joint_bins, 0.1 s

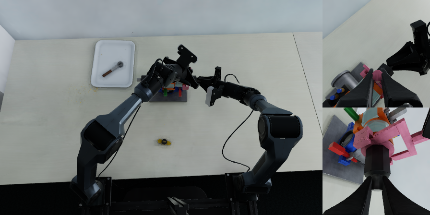R joints 1 111 -54 -76 -56 -20, 420 -144 138, 54 77 -34, 56 -3 83, 14. L joints -43 117 -106 -6 40 9, 424 -88 220, 48 -53 -70, -73 -68 1, 14. Camera -5 42 993, 34 -2 -94, -3 -100 1

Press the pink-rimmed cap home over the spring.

128 128 128 128 128 128 0 128 128 129 128 127 128 0
